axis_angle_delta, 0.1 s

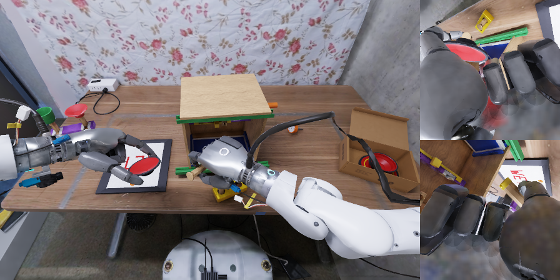R 338 63 166, 39 30 -87, -75 -45 -49, 15, tips -54 -151 226, -54 -174 228, -20 -142 134, -1 -145 130, 17 -145 120. L 287 182 238, -36 -59 -72, 92 -12 -36, 69, tips -85 129 217, -87 215 215, -35 150 115, -16 152 116, 7 157 113. Camera 42 28 609, 68 1 -74, 0 -100 -1

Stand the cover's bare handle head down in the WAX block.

right position: 1.0 -1.3 -0.2; rotation: 0.58 0.70 -0.42 9.4; gripper: 0.0; thumb: 0.0 0.0 0.0
left position: 0.0 0.0 0.0; gripper: 2.6; thumb: 0.0 0.0 0.0
